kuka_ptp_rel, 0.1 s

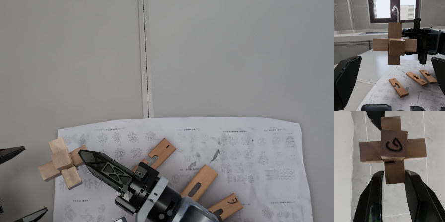R joints -40 -32 67 -26 -57 17 -4, 219 102 168, 44 89 10, 0 -11 99, 20. L joints 13 35 23 -5 -53 -14 -84, 179 177 157, 47 -86 23, -87 -49 -6, 82. Camera 117 -12 708, 31 3 -95, 10 -99 0

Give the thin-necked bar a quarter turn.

R: PTP_REL {A1 -0.05, A2 -0.04, A3 -0.01, A4 0.10, A5 0.04, A6 -0.13, A7 -0.15}
R: GRIP(0.0)
L: PTP_REL {A1 -0.91, A2 -1.62, A3 -1.89, A4 -2.07, A5 1.57, A6 0.04, A7 2.95}
